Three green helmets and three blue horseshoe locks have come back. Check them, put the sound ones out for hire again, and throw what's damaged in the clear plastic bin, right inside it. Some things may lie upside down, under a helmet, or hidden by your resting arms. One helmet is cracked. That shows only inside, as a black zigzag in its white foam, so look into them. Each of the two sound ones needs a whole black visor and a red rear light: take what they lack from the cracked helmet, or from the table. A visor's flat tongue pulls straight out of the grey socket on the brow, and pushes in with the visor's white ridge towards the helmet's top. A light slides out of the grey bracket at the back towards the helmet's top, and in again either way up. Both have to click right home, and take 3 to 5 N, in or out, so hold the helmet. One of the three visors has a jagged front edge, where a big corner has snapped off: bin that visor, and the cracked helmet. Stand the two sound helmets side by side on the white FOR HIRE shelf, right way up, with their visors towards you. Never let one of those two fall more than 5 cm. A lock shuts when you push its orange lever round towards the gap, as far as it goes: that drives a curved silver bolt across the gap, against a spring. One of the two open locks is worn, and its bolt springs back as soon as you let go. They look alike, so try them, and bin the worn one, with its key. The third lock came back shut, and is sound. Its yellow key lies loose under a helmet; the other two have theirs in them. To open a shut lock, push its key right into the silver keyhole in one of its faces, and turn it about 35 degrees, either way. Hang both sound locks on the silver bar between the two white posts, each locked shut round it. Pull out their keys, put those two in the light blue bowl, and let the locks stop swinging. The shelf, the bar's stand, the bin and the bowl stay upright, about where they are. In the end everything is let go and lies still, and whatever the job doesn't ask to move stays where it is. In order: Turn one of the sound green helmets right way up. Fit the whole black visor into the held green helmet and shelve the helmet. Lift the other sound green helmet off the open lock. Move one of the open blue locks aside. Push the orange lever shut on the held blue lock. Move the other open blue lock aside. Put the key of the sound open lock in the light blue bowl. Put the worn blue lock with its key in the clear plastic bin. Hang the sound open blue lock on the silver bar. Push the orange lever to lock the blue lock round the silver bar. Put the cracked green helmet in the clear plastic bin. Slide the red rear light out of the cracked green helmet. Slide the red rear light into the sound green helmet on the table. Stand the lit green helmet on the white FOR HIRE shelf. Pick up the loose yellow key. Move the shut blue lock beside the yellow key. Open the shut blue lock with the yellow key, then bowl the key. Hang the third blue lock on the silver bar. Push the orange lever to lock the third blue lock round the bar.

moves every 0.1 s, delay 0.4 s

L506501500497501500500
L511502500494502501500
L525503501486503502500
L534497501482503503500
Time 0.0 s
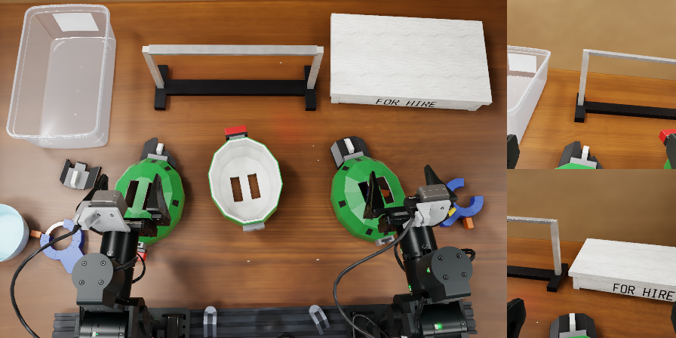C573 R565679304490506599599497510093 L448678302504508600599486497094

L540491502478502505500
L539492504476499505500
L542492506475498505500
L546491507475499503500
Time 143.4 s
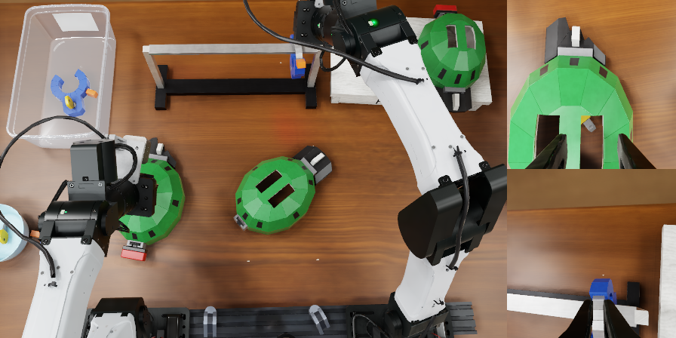C573 R527665371481573566598519508009 L449694303510589545599496485034

L497497502
L498497502
L498497502
L498497502
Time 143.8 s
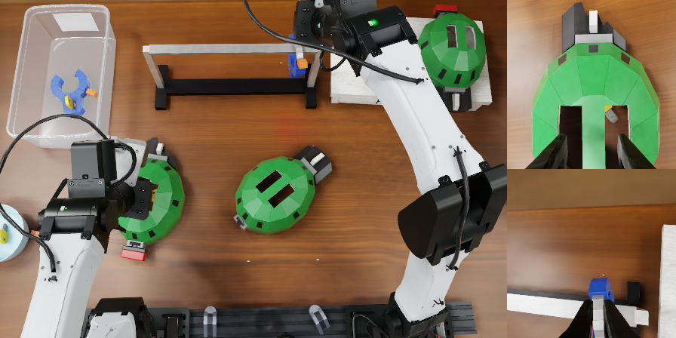C573 R527665371481573566598519508009 L446696302504591542598504482034

L499497502
L499497502
L500497501
L500498501
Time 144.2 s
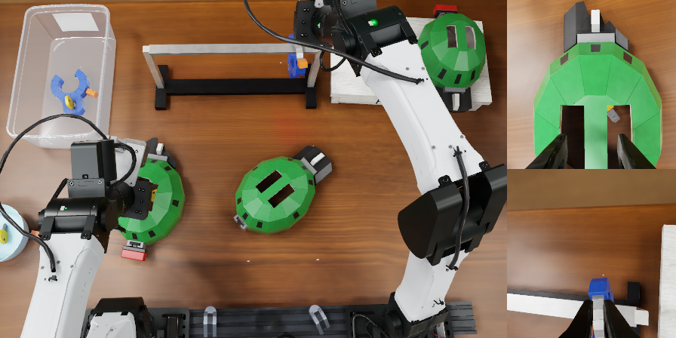C573 R527665371481573566598519508009 L446696302503591542598505482034

hold
hold
hold
hold
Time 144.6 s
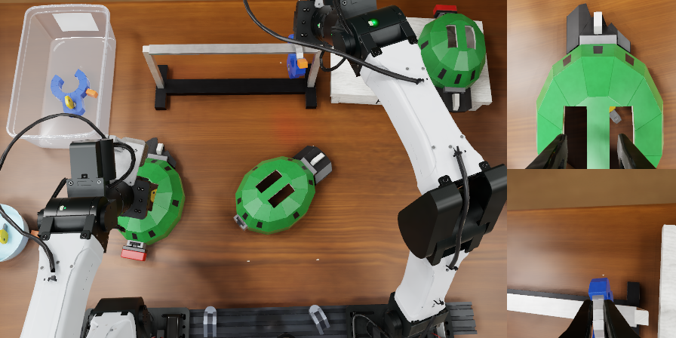C573 R527665371481573566598519508009 L445695303503590543598505483034

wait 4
L501502500498500500500
L501505499496500500500
L502514498492500500500
L503522497488500499500
L503526495487499499500
L502525495487500499500
L502520495490500499500
L502515496492500500500
L503509497495501500500
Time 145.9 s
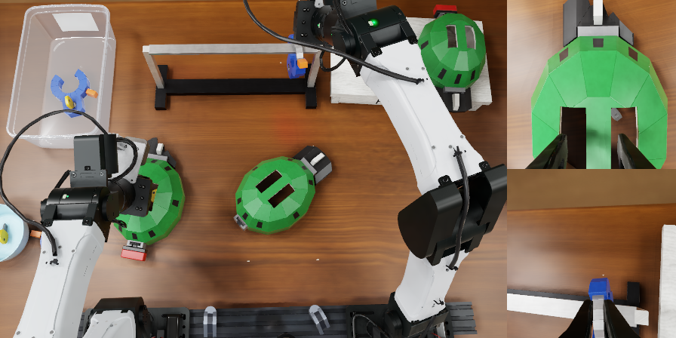C573 R527665371481573566598519508009 L445699303503594535599503483034

L502505498
L502503498
L502503498
L502504498
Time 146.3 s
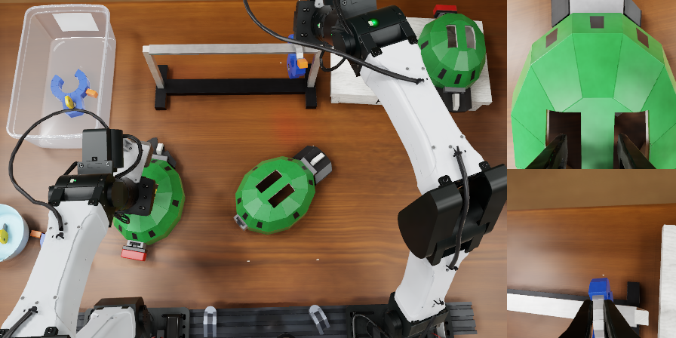C573 R527665371481573566598519508009 L445705302503597525599501484034

L502504498
L502503498
L502502498
L502501499
hold
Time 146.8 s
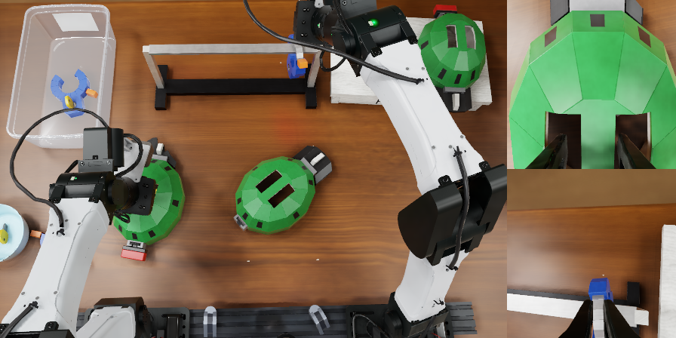C573 R527665371481573566598519508009 L445705302503597524599501484034

hold
hold
hold
L500500499500499500466
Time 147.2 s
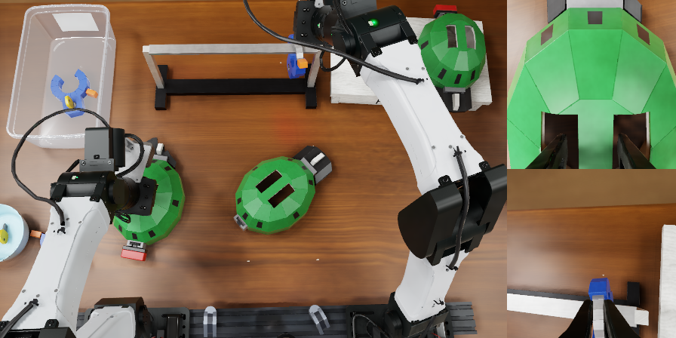C573 R527665371481573566598519508009 L446706302503597523599501483034

L500501499500499500466
L499501499500499500482
L499500499500500500482
L499500499500500500482
hold
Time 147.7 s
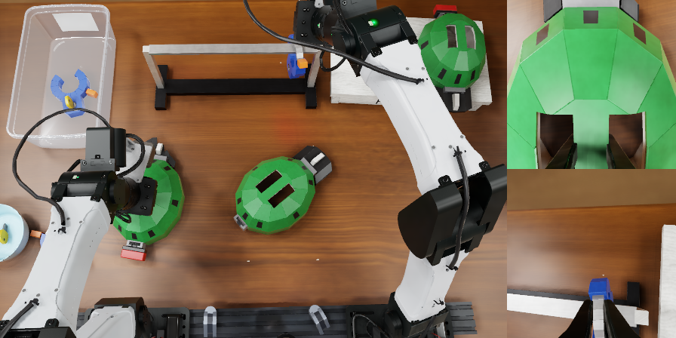C573 R527665371481573566598519508009 L446706302503597523599501483018

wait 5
L500496500503500500490
L500492501505500500490
R497498493500498497500 L503481504508498498490
R495497485501496495500 L506472508511496496490
R489491467502491490500 L515468514509490490490
R487484453504488485500 L523465522507484483490
R486477444506485480500 L533462529504479476490
R487476441507483477500 L540462532501476471490
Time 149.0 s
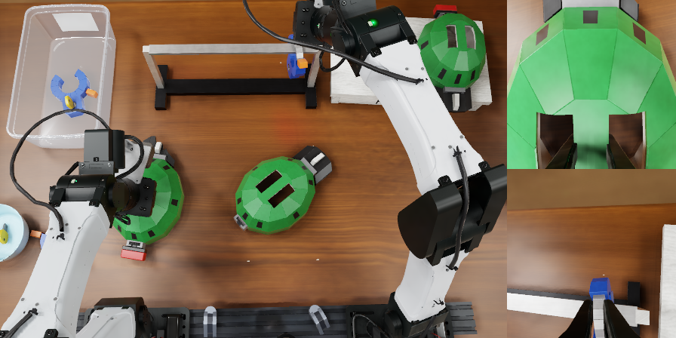C573 R526665371481573565598518509009 L446704301503597526599501484018

R489480441508481474500 L544465530498475468490
R491483442509481472500 L546466529497474466490
R492487442511480470540 L546465529496473465490
R492489443512479470540 L547463528496473465490
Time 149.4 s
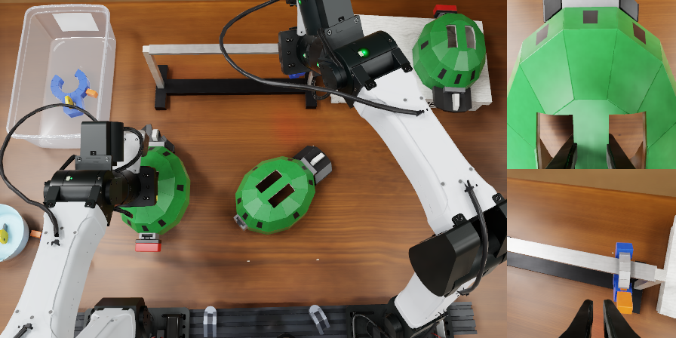C573 R519660354480574564597506524009 L450696305510595530599490500018

R494496443513479469540 L548462529496473464490
R494501444515479469529 L548460530496473464490
R495511446516480469517 L547460529496474464490
R495517449517482471500 L546461526495476465490
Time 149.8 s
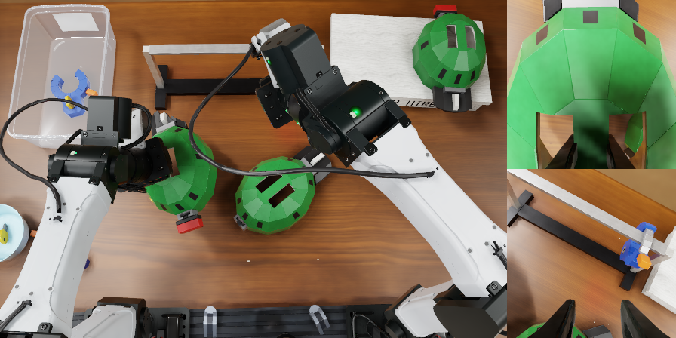C573 R512654332481573566586480547039 L461690312527591530589464528018

R498522464515487474500 L538465520496481470490
R501524478513492477500 L531469515496486475490
R505519496509499483500 L522475511498492483490
R507513505506502488500 L517478509501497488490
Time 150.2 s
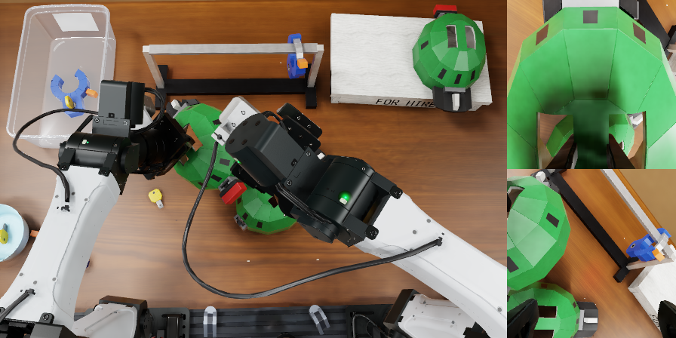C573 R506655310482569570561452564077 L472683320543582537564443552018

R506507509504503492500 L514479508503500491490
R504507507503503493500 L513479508505502492490
R502507506502502494500 L513479507505503493490
R502507506502502495500 L512479507506504494490
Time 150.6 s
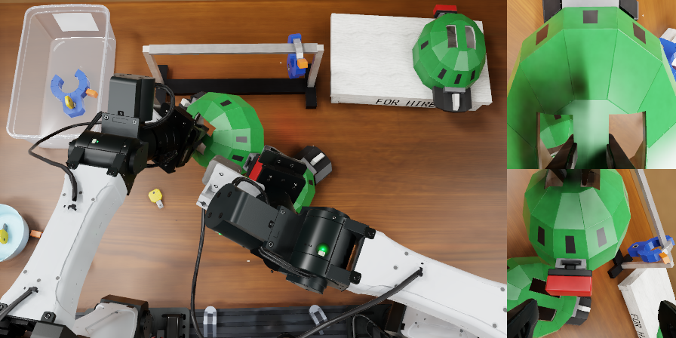C573 R504662300486566574542436565077 L478680322550577541543438565018

R502507505501502495500 L510483505505503495490
R502507505501502495500 L507489503503503496490
R501506504501501496500 L504495501
R502503503501501497500 L502497501
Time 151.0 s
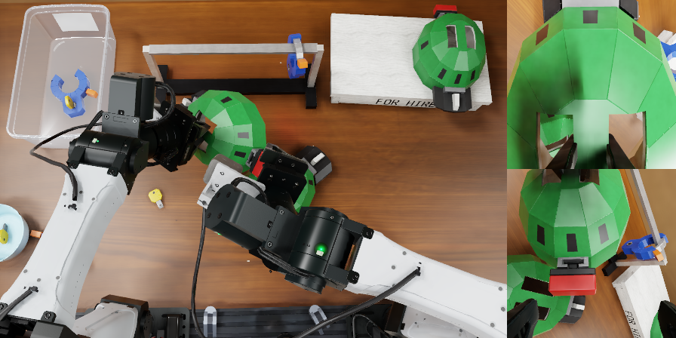C573 R505662301488564575542434563077 L479679323551575542540436566018

R502501501
R500501501
hold
hold
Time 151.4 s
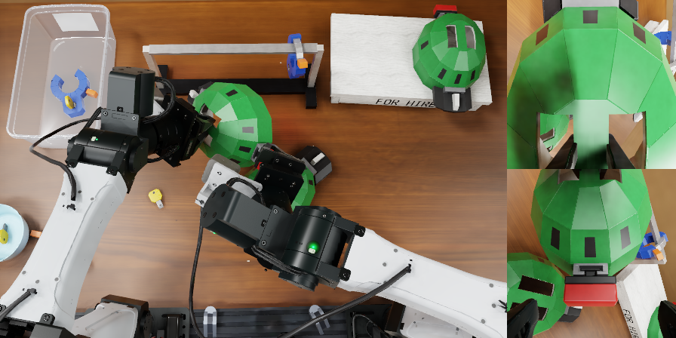C573 R505664302491564576540432562077 L482675324556571543539432563018

hold
hold
R501502501
R502504503499501499500
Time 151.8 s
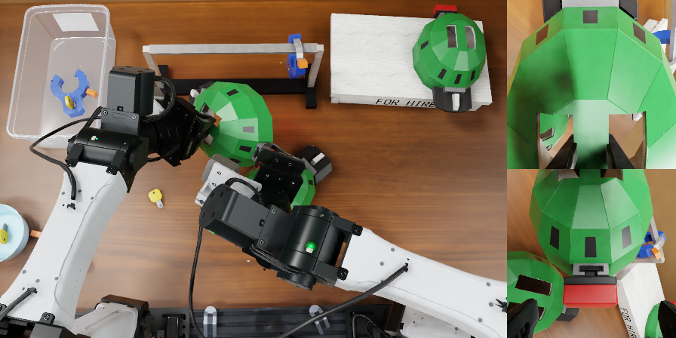C573 R505664302492564577539431561077 L482675324556571542538432563018

R503511507498503497500
R505517512497504495500
R506520514496505494500
R507519514496505494500
R505515511497504496500
R504510508497503498500
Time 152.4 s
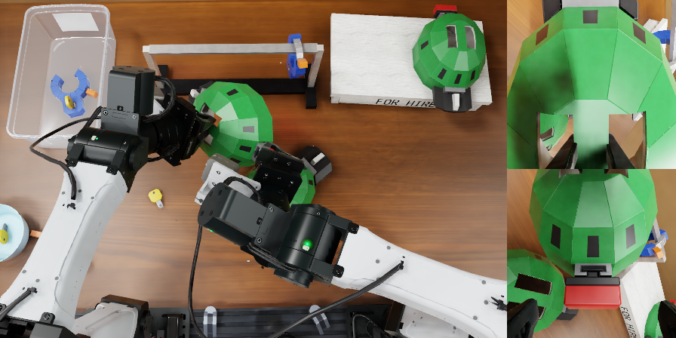C573 R505666303494565576538431562077 L482675324556571542538432563018

R502504504
R500501502
hold
hold
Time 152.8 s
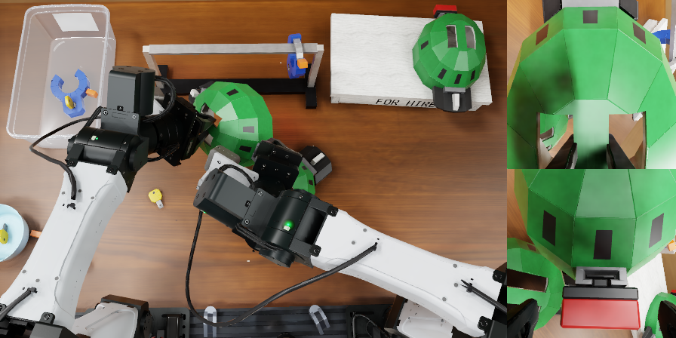C573 R508673307503568574536431562077 L482675324556571542539432563018

R499498501
R499498501
R498498501
R498498501
R497498501
R498497501
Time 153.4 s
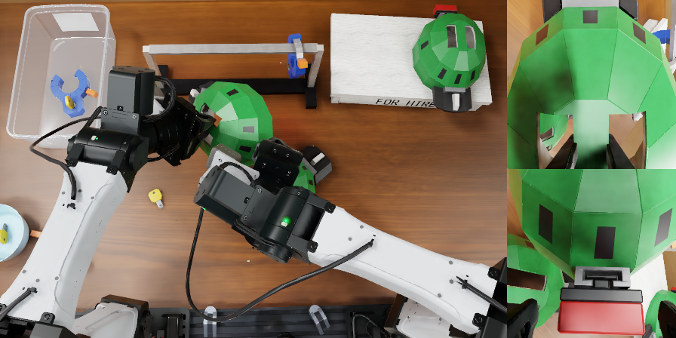C573 R508674308505568573536430562077 L482675324556571542539432563018

R498497501
hold
hold
hold
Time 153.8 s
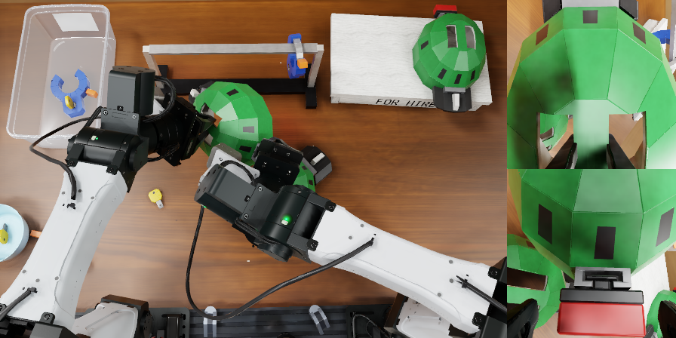C573 R508674308505569572536431563077 L482675324556571542539432563018

hold
R500500500501500500460
R500500500501500500460
R500500500500501500460
R501500500501501500460
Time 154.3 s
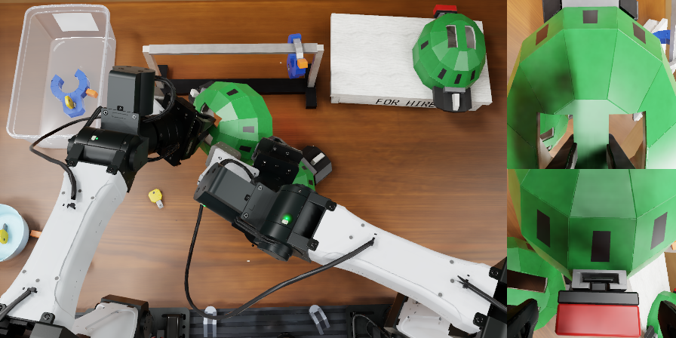C573 R508673308504569572537432563077 L482675324556571542539432563018

R500500500501501500460
R501500500501500500460
hold
hold
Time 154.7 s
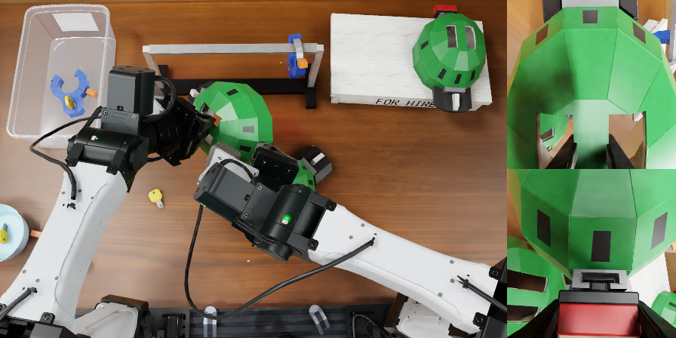C573 R508673308504569572537432563045 L482675324556571542539432563018

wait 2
R501500499500501499490 L500501499
R500500499499502498490
R499498499498503498490 L500503499499499501490
R497496499498505497490 L500504499
R495494499499504499490 L499506499498499502490
R492492499500503502490 L499509499498499502490
R490490499501501504490 L499510499498499503490
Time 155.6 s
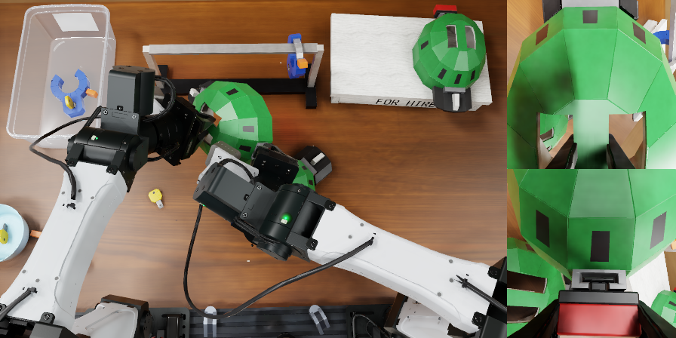C573 R508673309504569573538432562045 L482675325556571543539432562018

R489487498502499505490 L499512498497499503490
R487485497502498506490 L498514498497499504490
R485484497502498506490 L499516498496499504490
R485483496502497507490 L498516498496499504490
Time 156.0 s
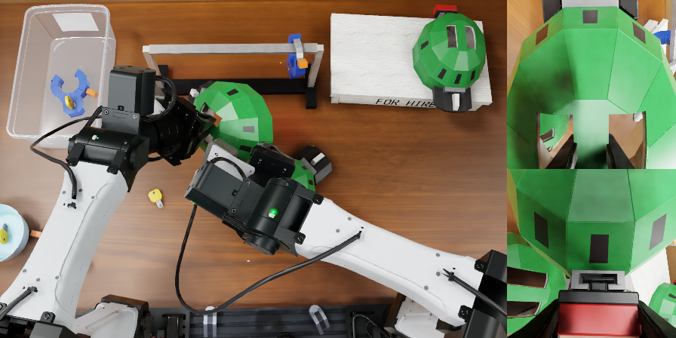C573 R508673308510570570538432563045 L482675325556571542539432562018

R486484497502498506490 L498516498496499504490
R492487499502499505490 L498513498497499504490
R494489499501499504490 L498511497498499503490
R495491499501499503490 L500509496
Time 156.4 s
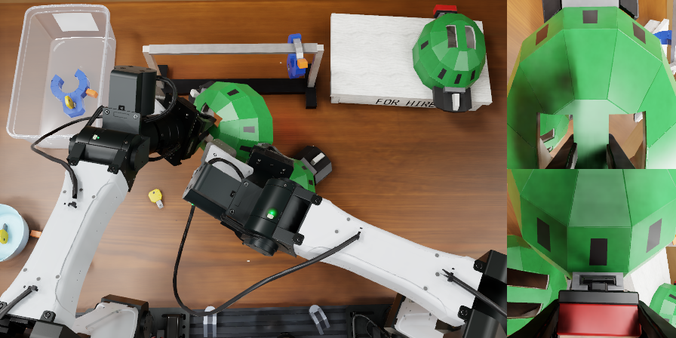C573 R507673308509570571539432562045 L482675325556572542539433563018

R495491499501499503490 L501509495
R495491499501499503490 L501508495
R496492499 L500508496
R498494499 L499507497
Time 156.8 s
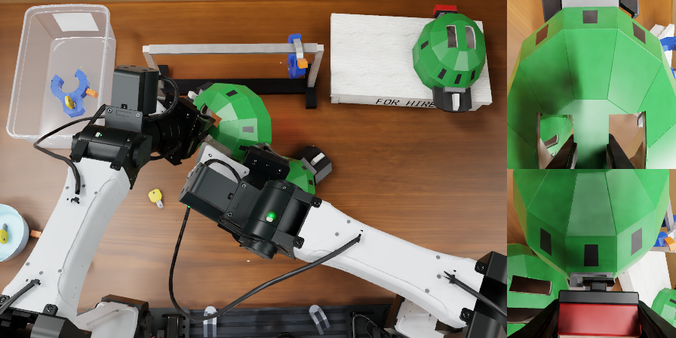C573 R505671308506570572540433562045 L481677325553574542540435564018

R499496499 L499504498
R499496499 L500502499
R500497500
R500498500
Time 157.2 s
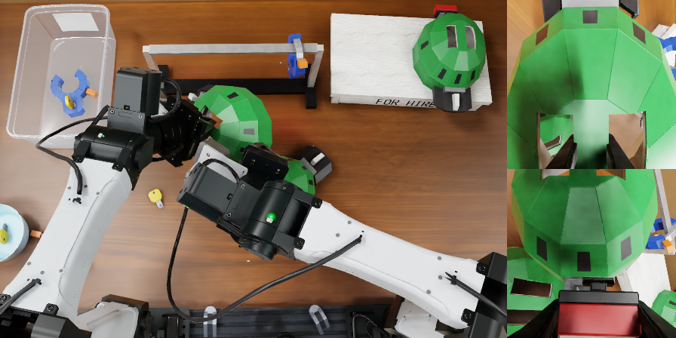C573 R504670308505569572540433562045 L481679325552575541541436565018

hold
hold
hold
L492497499501501502490
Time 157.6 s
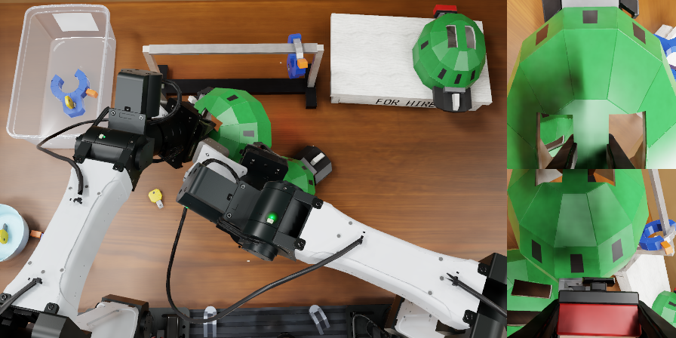C573 R503669307504569572541433562045 L481680324552575540541436565018

L484495498503502504490
L464489498507504510490
L446482499511506514490
R498506505498500503490 L434472505516509519490
R495512510497499506490 L432462513521514522490
R491528519494496510490 L432458522523517526490
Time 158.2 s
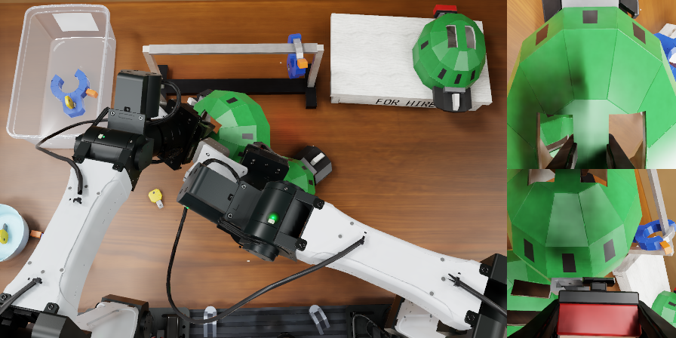C573 R503669307504569572541433562045 L480681323551577539543438565018

R491545527491494512490 L432462526521519528490
R491560530487490512490 L433472531516520531490
R487567529485487513490 L434479535512521533490
R483573528483485514490 L435483539509521534490
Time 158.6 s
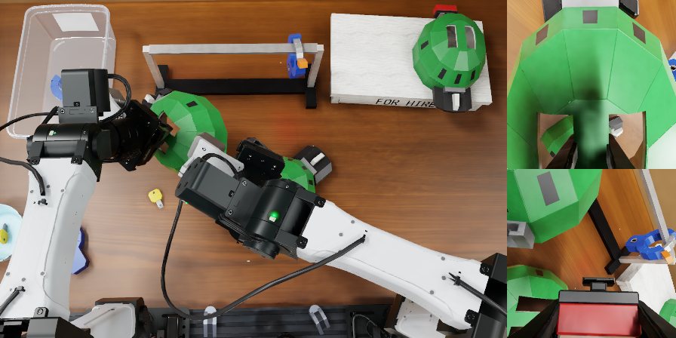C573 R500668309498568573546435561045 L462679322541582540554442561018

R480581526481484514490 L435483542508521534490
R480584524481483515490 L434486543505520534490
R479582522481483517490 L434489542503520533490
R480580519481483517490 L434492541500520532490
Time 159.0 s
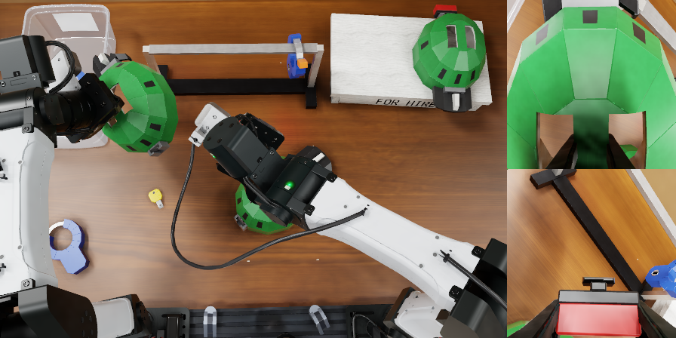C573 R495677325476566572560452564045 L439670334525584548579454540018

R480578517481484517490 L433495539498519532490
R484570508482486514490 L440500533497517527490
R486557504484489511490 L447505525496514523490
R490541497488492507490 L462512514495509515490
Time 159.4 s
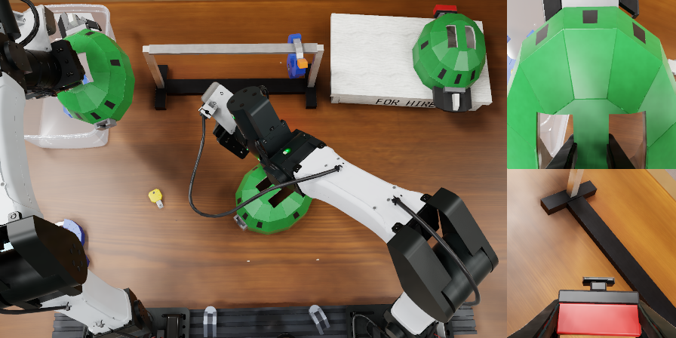C573 R489695340455564562562473573045 L421668349509587548596479520018

R494533494490494504490 L473517508495506509490
R498529492492496501490 L482523503494503504490
R500527494493498500490 L485527502494501502490
R502522496494499500490 L486531501494500501490
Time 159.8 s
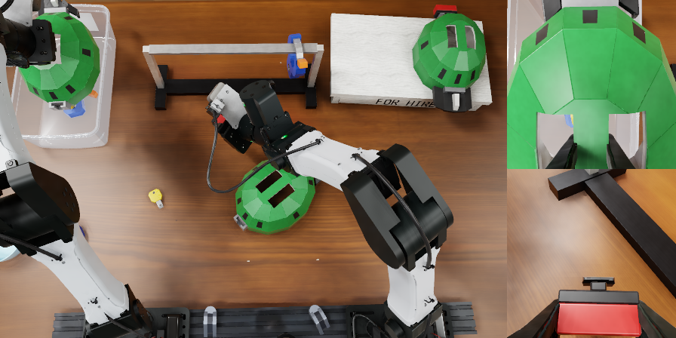C573 R485713346442565549557490581045 L407670361498590544600500506018

R502519496495499500490 L487534500494499501490
R502517497495499500490 L487538499493499500490
R502517497495499499490 L488542496491499499490
R502517496495499499490 L488541496491499499490
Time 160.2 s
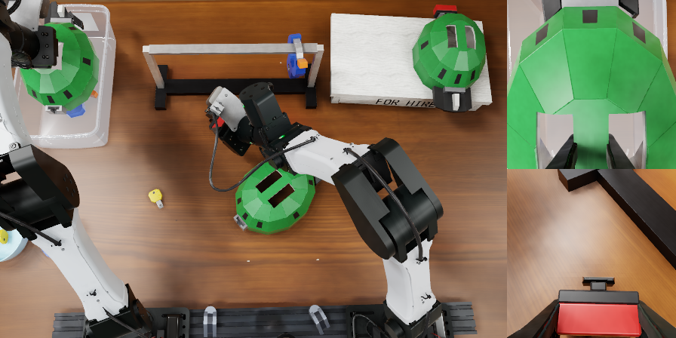C573 R483718345438565544555495584045 L404680363497592538600504499018

R503518496495499499490 L489537496493499500490
R504517495495499499490 L489531496494499500490
R503511497497499499490 L489528496494499500490
R501505497 L489523496495499500490
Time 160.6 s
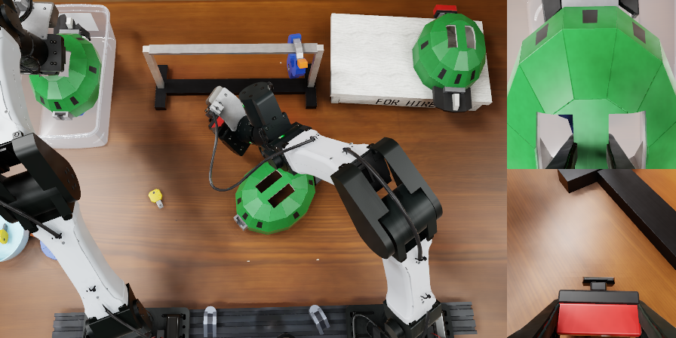C573 R483719346438565544555496584045 L403691365498595532600502498018

R500502498 L490518496496499500490
R501502498 L490509497
R501502499 L491505497
R501502499 L491504497
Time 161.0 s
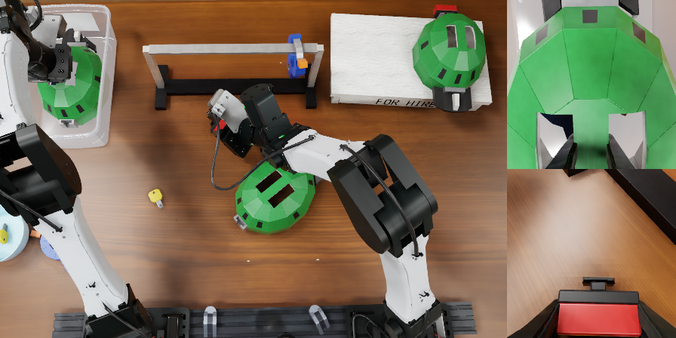C573 R484722345438567541554499584045 L402701365499596527600501498018

R501502499 L491504497
R501502499 L491504497
R501502499 L491504497
R501502499 L492503497
R501502499 L493500498
L496498499
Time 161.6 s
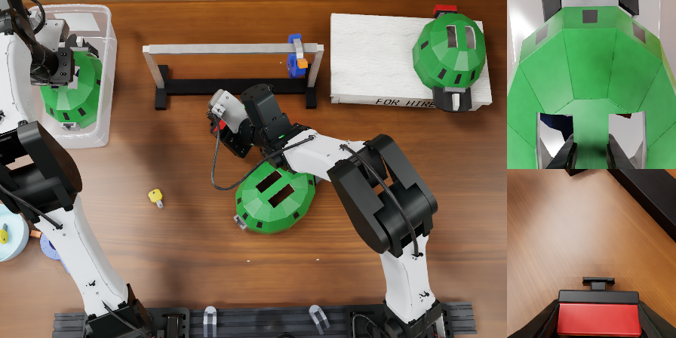C573 R484723345437567541554499584045 L402703365500597525600501499018

R501502499 L498497500
L499497501
L500497501
L500497501
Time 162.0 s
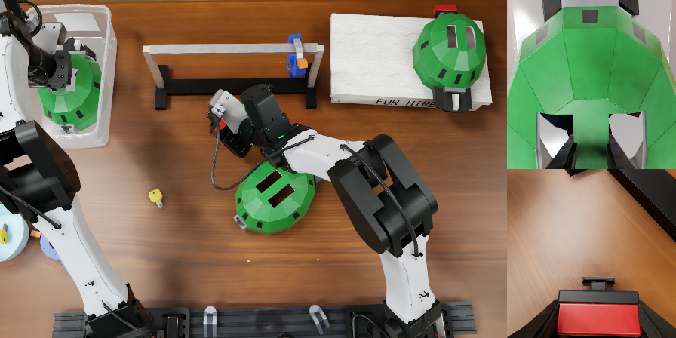C573 R484723345437567541554499584045 L400705364500597524600501499018

L500498500
L500498500
hold
hold
hold
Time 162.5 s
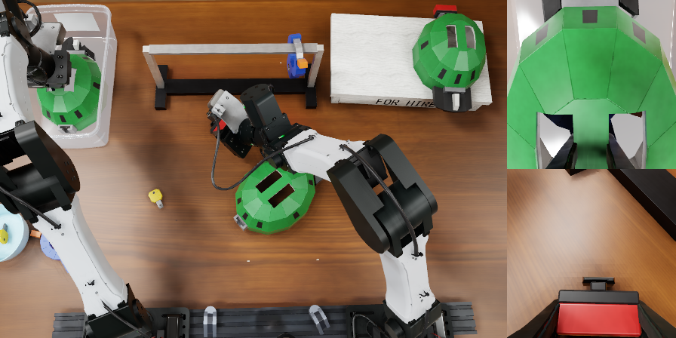C573 R484723344438567540554499584045 L400705365499597524600501499018

hold
R500500500500500500518 L500499500500500500516
R500500500500500500518 L500499500500500500516
R500500500500500500515 L500499501500500500513
L502504498
L502504497
L502505497
L502505497
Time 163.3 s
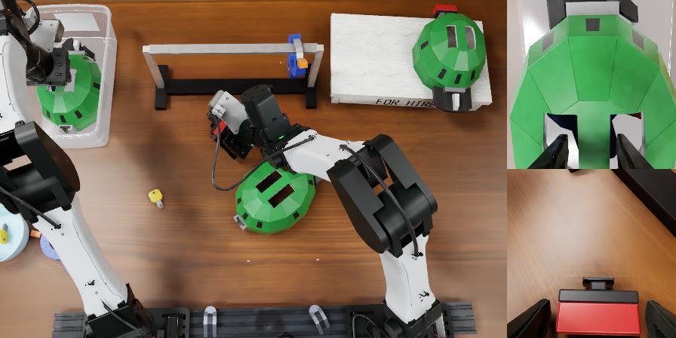C573 R484723344438567540554499584061 L399703365498597526600502499032

L502504497
L502504497
L501504498
R499496501 L501501498
R499493501501500501500 L501497499500500500500
R498483503503500503500 L500488501503500501500
R497473505505500504500 L500479501505500502500
R499462506506500505500 L503468496509499504500
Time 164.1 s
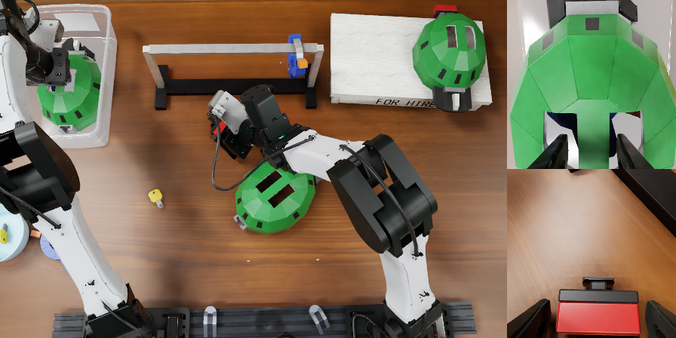C573 R484723344438567540554499584061 L400703365499597525600502499033

R500451507508500507500 L506455493513499505500
R515446507508500508500 L521450487512493505500
R529450505507500508500 L534454485509488504500
R545459501505499507500 L552472485503480503500
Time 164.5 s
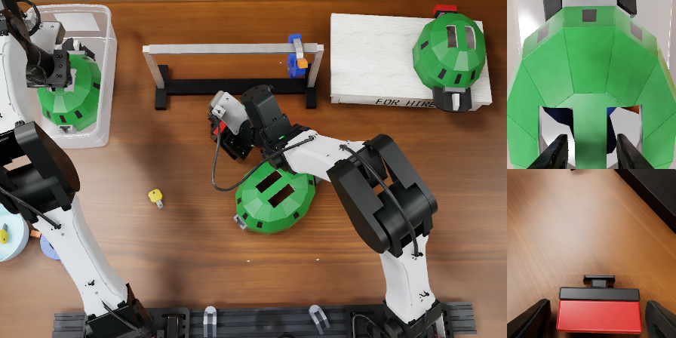C573 R484723344438567540554499584061 L400704364499597524600501499033

R552466496504498507500 L564487488499475501500
R554468489504496508500 L567498488499470502500
R552469484504495509500 L563501487500466504500
R549469479505495510500 L560501486503463506500
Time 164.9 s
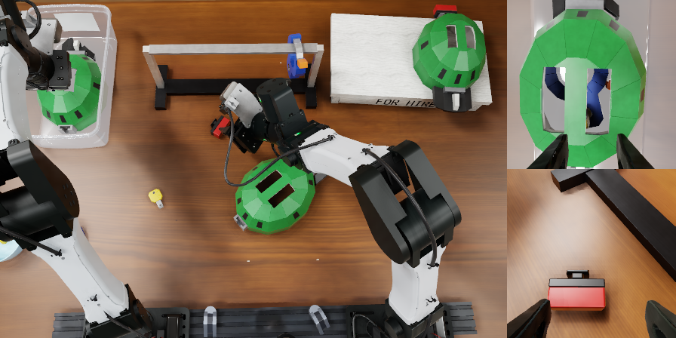C573 R492714346436563544556499583061 L406692358493594532600506505033

R548470474506495510500 L558500487507462508500
R544472470506495510500 L557502487511462509537
R540473468507494510500 L556504488515463510537
R527475473507494509500 L555506489520464510517
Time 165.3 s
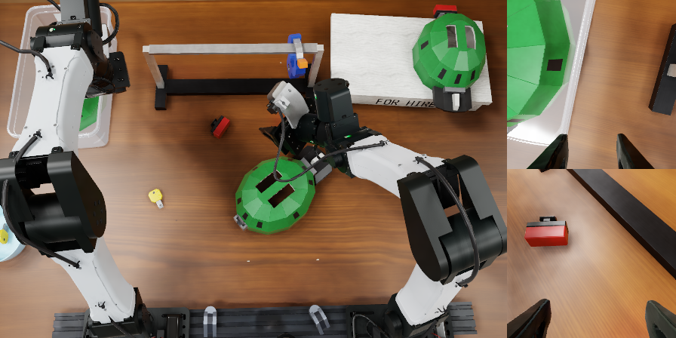C573 R514711342434560545558503582061 L431694354484596525596509526033

R516479478507494508500 L554510490522465510500
R504483486506494505500 L554515492526467508500
R499485492505495504500 L555519494528469507500
R496484497505497502500 L545522495526474507500
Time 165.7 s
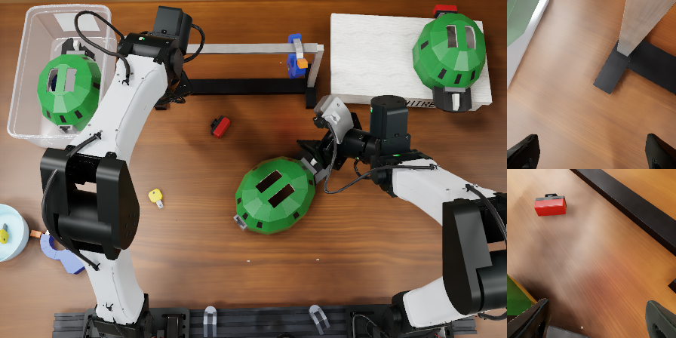C573 R531707334430554546558506581061 L455698350469592524584514553069

R497485498504498502500 L537523498525478506500
R498486499504498502500 L520516503519484504500
R498487499504498502500 L510510508514489503500
R498490499503499501500 L504501511511493501500
